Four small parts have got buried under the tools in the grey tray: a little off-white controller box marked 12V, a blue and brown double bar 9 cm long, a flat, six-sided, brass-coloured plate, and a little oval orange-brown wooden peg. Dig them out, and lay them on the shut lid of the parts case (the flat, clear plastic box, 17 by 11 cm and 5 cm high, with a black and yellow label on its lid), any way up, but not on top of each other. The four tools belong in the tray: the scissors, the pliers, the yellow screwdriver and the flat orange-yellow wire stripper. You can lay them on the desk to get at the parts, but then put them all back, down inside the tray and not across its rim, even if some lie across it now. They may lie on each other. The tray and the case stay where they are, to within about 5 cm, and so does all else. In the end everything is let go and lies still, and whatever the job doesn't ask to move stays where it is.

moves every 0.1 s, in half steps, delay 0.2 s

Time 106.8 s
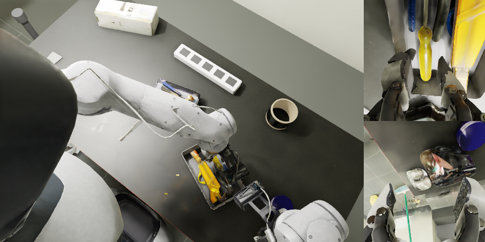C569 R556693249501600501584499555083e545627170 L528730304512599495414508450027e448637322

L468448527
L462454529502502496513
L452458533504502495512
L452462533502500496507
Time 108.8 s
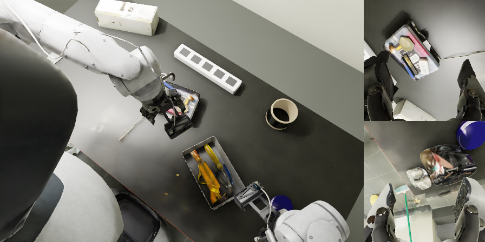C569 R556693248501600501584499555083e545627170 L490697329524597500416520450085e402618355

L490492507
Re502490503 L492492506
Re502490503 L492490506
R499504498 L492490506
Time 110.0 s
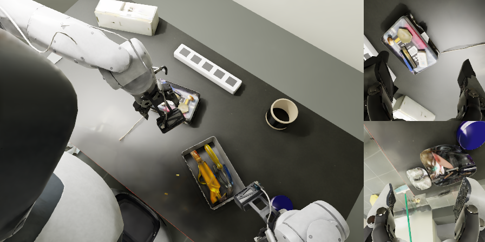C569 R556693248501600500584499555083e545626170 L487695331525597500416522451085e398617355

hold
hold
hold
hold
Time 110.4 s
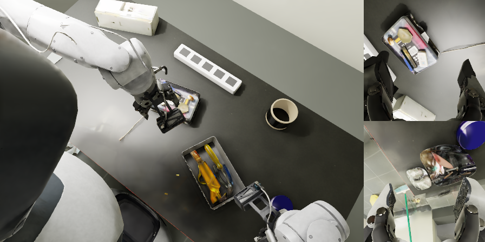C569 R556693248501600501584499555083e545626170 L487695331525597500416522451085e398617355

hold
hold
hold
hold
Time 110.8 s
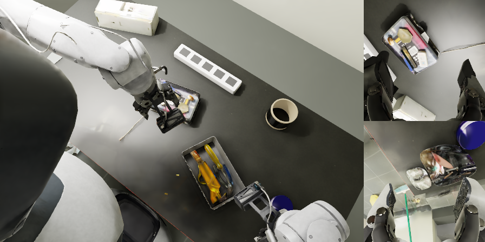C569 R556693248501600501584499555083e545626170 L487695331525597500416522451085e398617355

hold
hold
hold
hold
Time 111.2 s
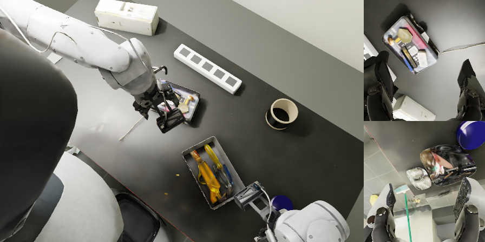C569 R556693248501600501584499555083e545626170 L487694331525597500416522451085e398617355

done
